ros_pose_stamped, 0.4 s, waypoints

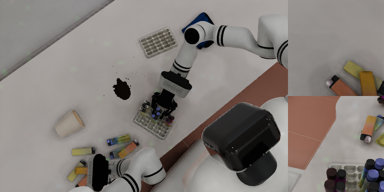R 262 -35 21, -16 63 -76, 97 25 0, 26. L 277 262 26, 42 41 -81, 71 -71 0, 22. Camera 117 178 1203, 18 -18 -97, -70 -71 0
right_pose: {position: {x: 0.2616, y: -0.0347, z: 0.0206}, orientation: {x: -0.574, y: -0.743, z: -0.211, w: 0.272}}
right_gripper: {position: 0.0259}
left_pose: {position: {x: 0.2769, y: 0.2616, z: 0.0257}, orientation: {x: -0.878, y: -0.365, z: -0.285, w: 0.117}}
left_gripper: {position: 0.0215}

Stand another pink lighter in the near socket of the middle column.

right_pose: {position: {x: 0.2617, y: -0.0348, z: 0.0207}, orientation: {x: -0.574, y: -0.743, z: -0.211, w: 0.272}}
right_gripper: {position: 0.0265}
left_pose: {position: {x: 0.2751, y: 0.2648, z: 0.0245}, orientation: {x: -0.878, y: -0.368, z: -0.283, w: 0.119}}
left_gripper: {position: 0.0000}
